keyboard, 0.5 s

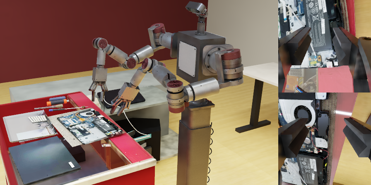R -258 747 1914, -10 97 -22, 81 21 56, 48. L -130 728 1677, -48 85 22, 84 37 41, 31. Camera 839, 0 34 94, 100 0 0

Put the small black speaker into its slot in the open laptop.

esc
